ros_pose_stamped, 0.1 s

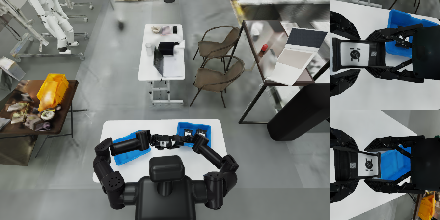R 440 -11 185, 13 74 -66, 98 1 20, 59. L 438 23 191, 20 -36 -91, -98 0 -21, 72. Camera -114 -18 1574, 54 1 -84, -1 -100 -2
right_pose: {position: {x: 0.4404, y: -0.0108, z: 0.1852}, orientation: {x: -0.614, y: -0.675, z: -0.347, w: 0.219}}
right_gripper: {position: 0.0586}
left_pose: {position: {x: 0.4385, y: 0.0230, z: 0.1914}, orientation: {x: 0.678, y: -0.705, z: 0.200, w: 0.054}}
left_gripper: {position: 0.0723}

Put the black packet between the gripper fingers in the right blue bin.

right_pose: {position: {x: 0.4411, y: -0.0135, z: 0.1862}, orientation: {x: -0.615, y: -0.673, z: -0.348, w: 0.217}}
right_gripper: {position: 0.0417}
left_pose: {position: {x: 0.4400, y: 0.0310, z: 0.1889}, orientation: {x: 0.682, y: -0.702, z: 0.196, w: 0.049}}
left_gripper: {position: 0.0739}
